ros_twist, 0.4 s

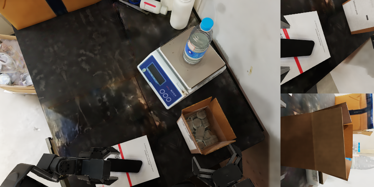R 308 -220 89, 92 28 -27, 29 -96 0, 105. L 283 69 48, -11 -63 -77, -99 17 0, 68. Camera 311 -36 866, 23 0 -97, -12 -99 -3

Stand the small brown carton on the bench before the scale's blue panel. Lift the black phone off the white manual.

right_twist: {linear: {x: 0.049, y: 0.012, z: 0.000}, angular: {x: -0.01, y: 0.00, z: -0.01}}
right_gripper: {position: 0.081}
left_twist: {linear: {x: -0.004, y: -0.021, z: -0.063}, angular: {x: 0.01, y: -0.01, z: 0.02}}
left_gripper: {position: 0.052}
